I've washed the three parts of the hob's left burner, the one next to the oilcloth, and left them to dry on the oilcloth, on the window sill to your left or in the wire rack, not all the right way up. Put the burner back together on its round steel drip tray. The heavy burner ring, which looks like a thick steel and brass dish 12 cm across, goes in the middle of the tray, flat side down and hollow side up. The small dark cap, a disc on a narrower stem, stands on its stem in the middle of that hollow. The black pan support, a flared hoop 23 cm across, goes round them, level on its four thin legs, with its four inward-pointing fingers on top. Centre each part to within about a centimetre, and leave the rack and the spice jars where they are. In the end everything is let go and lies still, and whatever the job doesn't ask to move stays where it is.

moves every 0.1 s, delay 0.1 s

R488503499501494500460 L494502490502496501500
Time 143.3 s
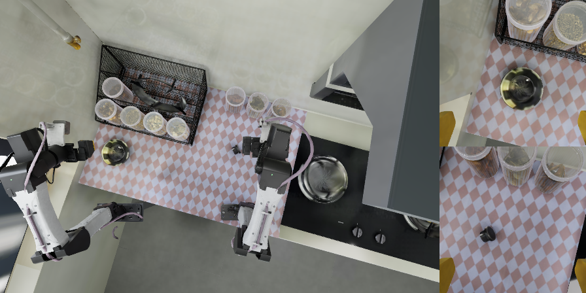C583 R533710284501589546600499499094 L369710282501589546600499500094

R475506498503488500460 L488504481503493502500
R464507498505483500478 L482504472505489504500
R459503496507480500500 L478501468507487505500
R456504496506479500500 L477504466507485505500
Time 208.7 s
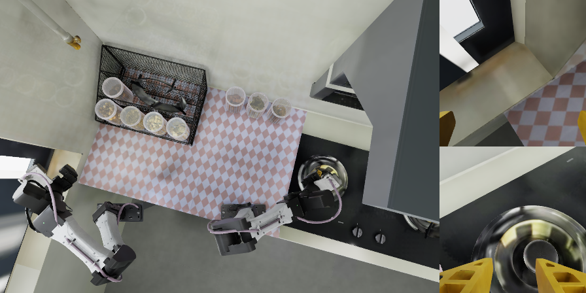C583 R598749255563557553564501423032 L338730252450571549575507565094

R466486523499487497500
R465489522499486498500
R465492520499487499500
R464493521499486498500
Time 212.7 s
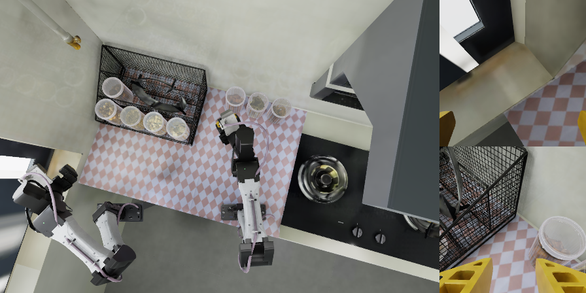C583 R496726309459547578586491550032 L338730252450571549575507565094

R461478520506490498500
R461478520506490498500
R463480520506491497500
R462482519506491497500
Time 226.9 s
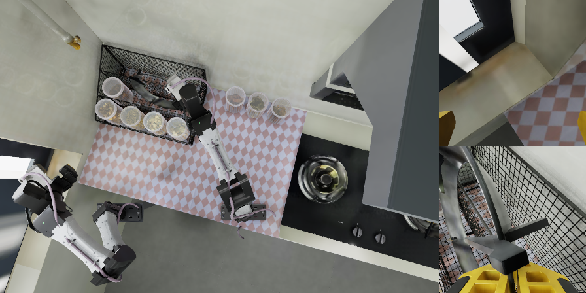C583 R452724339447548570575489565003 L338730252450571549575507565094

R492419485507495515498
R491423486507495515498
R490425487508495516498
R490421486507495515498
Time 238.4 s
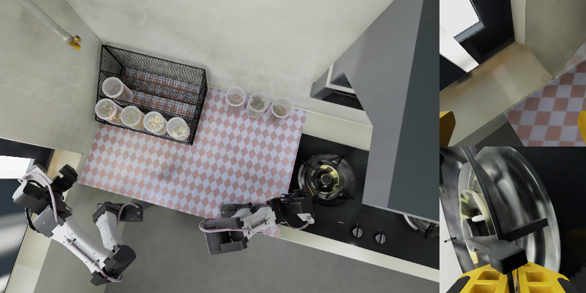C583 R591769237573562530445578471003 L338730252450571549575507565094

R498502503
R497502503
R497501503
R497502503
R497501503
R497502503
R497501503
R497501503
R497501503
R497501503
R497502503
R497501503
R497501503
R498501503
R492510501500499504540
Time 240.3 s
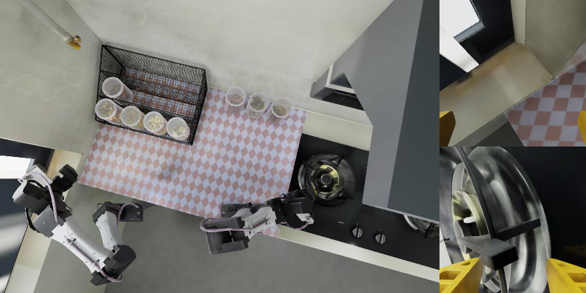C583 R590771236571564529443577470053 L338730252450571549575507565094

R481526498499500510500
R478505498501499506500
R475486498503498503500
R475471497504497501500
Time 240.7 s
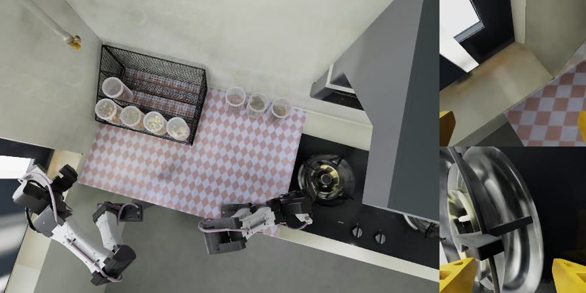C583 R587771235569567528441574469059 L338730252450571549575507565094

R485454501506497495500
R490447503506496495500
R491448504505497496500
R492457503504498499500
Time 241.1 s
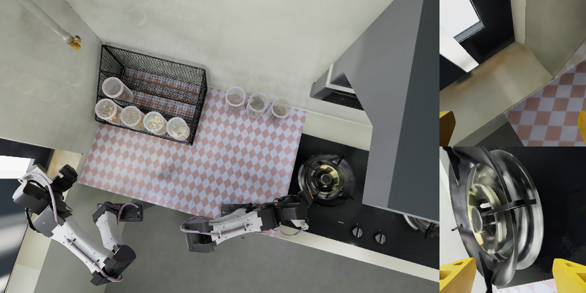C583 R581758232571565528443576470059 L338730252450571549575507565094

R492466502503498501500
R493473501503499501500
R494478502503499501500
R496486504503498501500
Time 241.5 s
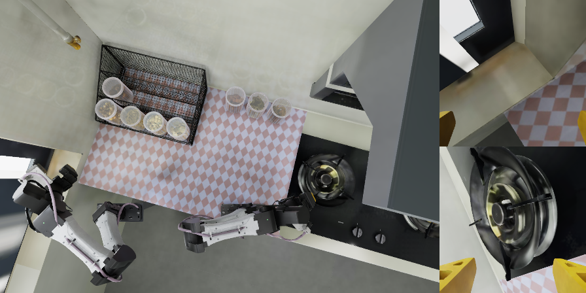C583 R579748231571565527442576470059 L338730252450571549575507565094

R497493505503498501500
R497498505503498502500
R496499505504498503500
R496499505504498503500
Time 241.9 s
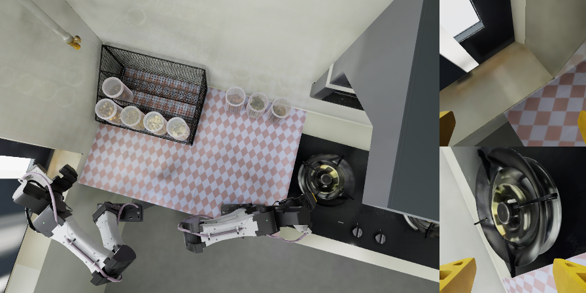C583 R579745231572565527443576469059 L338730252450571549575507565094

R497499505504498502500
R497499506504498502500
R497499506504498502500
R497499506504498502500
R497500506504498502500
R497500506504498502500
R497500506504498502500
R497499506504498502500
R497499506504498502500
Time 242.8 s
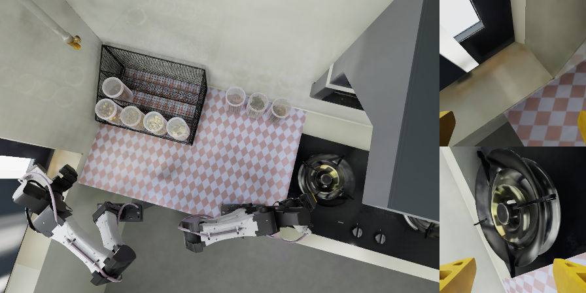C583 R579745231571564527443576470059 L338730252450571549575507565094

R497500505503498502500
R497500505503499502500
R497500504503499502500
R497500504503499502500
R497500504503499502500
R498499504503499502500
R497499504503499502500
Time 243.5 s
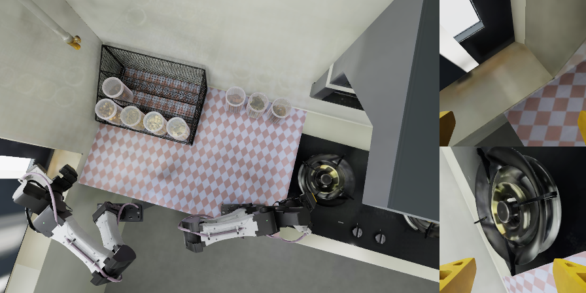C583 R578745231571565528443576470059 L338730252450571549575507565094

R498499504
R499499503
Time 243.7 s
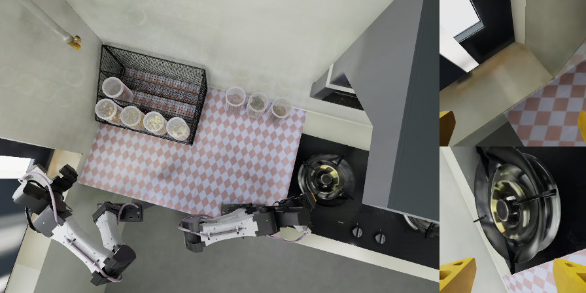C583 R578745231571565528443576470059 L338730252450571549575507565094

done
